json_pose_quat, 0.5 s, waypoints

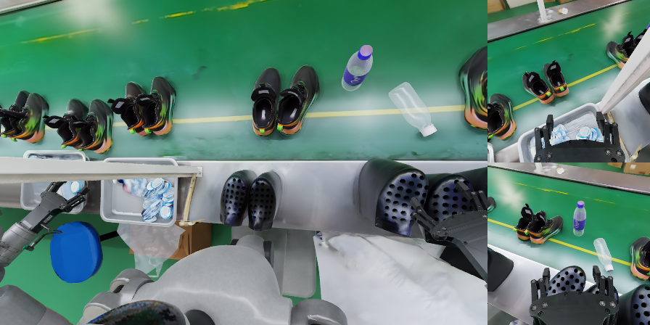R 267 -423 370, 76 34 -55, 40 -91 -1, 70. L 254 430 365, 76 -29 -59, -36 -93 0, 70. Camera 306 -193 876, 4 26 -96, 3 -96 -26
{"right": {"position": [0.267, -0.423, 0.370], "rotation": [0.102, -0.863, -0.180, -0.461], "gripper": 0.070}, "left": {"position": [0.254, 0.430, 0.365], "rotation": [0.081, 0.876, -0.162, 0.447], "gripper": 0.070}}

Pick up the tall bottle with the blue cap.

{"right": {"position": [0.424, -0.303, 0.349], "rotation": [0.269, -0.783, -0.226, -0.512]}}
